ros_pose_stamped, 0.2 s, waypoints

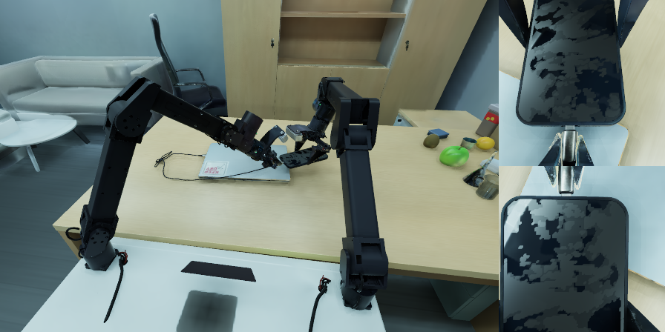R 437 -197 70, -20 33 -92, 87 50 -1, 81. L 389 -111 66, 38 -67 -63, -87 -50 1, 10. Camera -282 -110 532, 80 12 -59, 15 -99 0
right_pose: {position: {x: 0.4371, y: -0.1969, z: 0.0699}, orientation: {x: -0.492, y: -0.848, z: -0.096, w: 0.171}}
right_gripper: {position: 0.0809}
left_pose: {position: {x: 0.3886, y: -0.1107, z: 0.0661}, orientation: {x: 0.784, y: -0.450, z: 0.367, w: 0.220}}
left_gripper: {position: 0.0098}

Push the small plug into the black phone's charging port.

right_pose: {position: {x: 0.4346, y: -0.1943, z: 0.0698}, orientation: {x: -0.493, y: -0.846, z: -0.097, w: 0.178}}
right_gripper: {position: 0.0403}
left_pose: {position: {x: 0.3886, y: -0.1124, z: 0.0676}, orientation: {x: 0.782, y: -0.450, z: 0.369, w: 0.223}}
left_gripper: {position: 0.0000}
